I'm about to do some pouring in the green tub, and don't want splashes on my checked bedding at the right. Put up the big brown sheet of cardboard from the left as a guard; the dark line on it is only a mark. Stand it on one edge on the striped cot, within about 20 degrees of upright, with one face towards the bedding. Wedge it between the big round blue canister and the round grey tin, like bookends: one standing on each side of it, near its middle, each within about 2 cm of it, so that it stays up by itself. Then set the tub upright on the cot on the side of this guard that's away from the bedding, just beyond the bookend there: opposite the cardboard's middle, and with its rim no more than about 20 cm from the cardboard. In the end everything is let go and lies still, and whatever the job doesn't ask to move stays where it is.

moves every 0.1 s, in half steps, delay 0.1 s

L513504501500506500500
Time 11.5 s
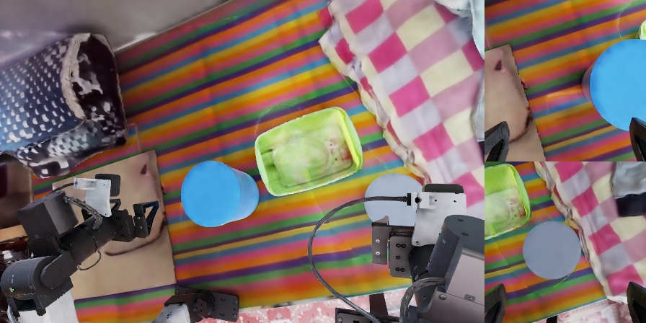C568 R520644245503589546600498497098 L383646252502590544600500496098

L523508502500510500500
L557518507504528502493
L585524511509542504493
L618530511513560506480
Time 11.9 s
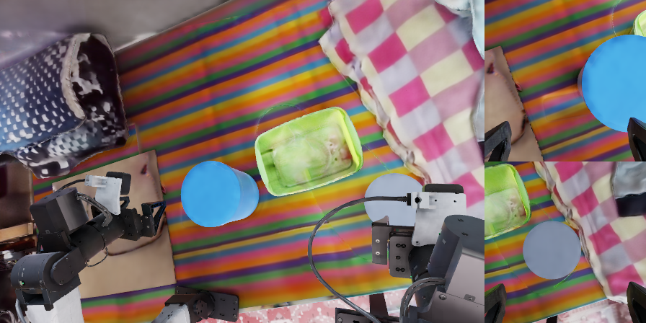C568 R520644245503589546600498497098 L390651253506590542599501484092

L637530509516570508483
L646536509518574509478
L647540507516574508486
L643546505514570507483
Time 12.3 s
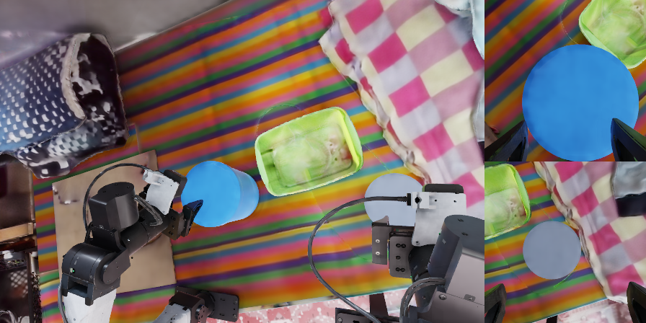C568 R520644245503589546600498497098 L415658256521587544585507447062

L642552509511566505488
L642564509509560504494
L644568508507558503500
L647564503511552501500
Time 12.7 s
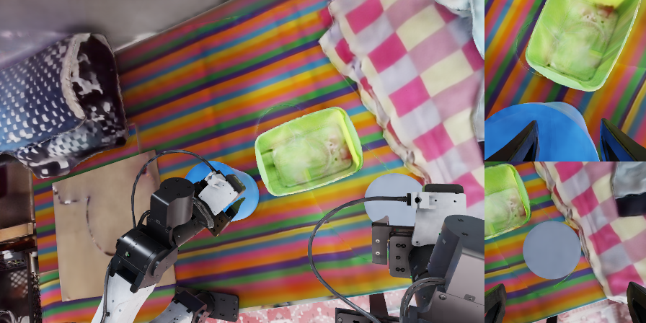C568 R520644245503589546600498497098 L439668259533585542562514423051

L648560501512548499500
L642566498512542499500
L637572500514538498500
L602586504512528499500
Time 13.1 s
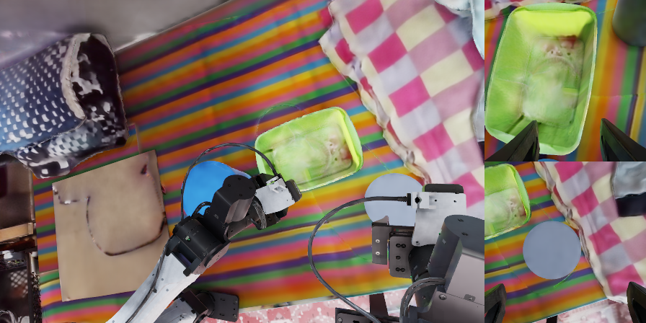C568 R520644245503589546600498497098 L464679261545580540542520412051

L570594506508520502500
L532576506503510504500
L516556503503508504500
L508524502504506502500
